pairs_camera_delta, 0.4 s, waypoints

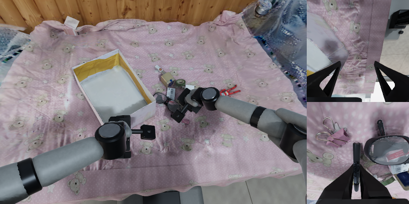R 165 18 937, 7 29 95, -76 -60 24, 13. L -107 135 695, -4 44 90, 6 90 -44, 89. Camera 856, 6 -44 -90

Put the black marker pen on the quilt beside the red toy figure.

R: position x=+9 y=-20 z=-44 rotation rx=-0.5 ry=+0.0 rz=+1.0 grip=-13 | L: position x=+2 y=+0 z=+0
